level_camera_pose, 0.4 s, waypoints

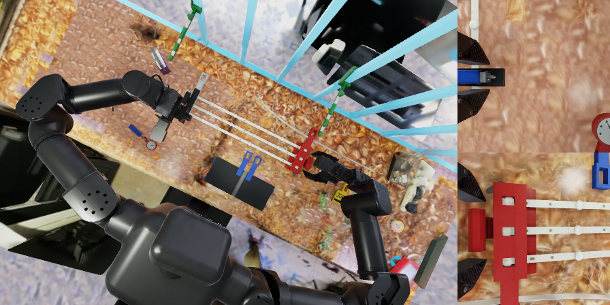R 357 981 -67, -31 94 16, 45 0 89, 74. L -191 957 140, 1 100 0, -89 1 46, 33. Camera 996, 0 100 -2, 100 0 0
R589745233469594516545500589074 L452739285501600500411501546033

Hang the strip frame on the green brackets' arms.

R591739232469594516547501588074 L446730288501600500411501546044
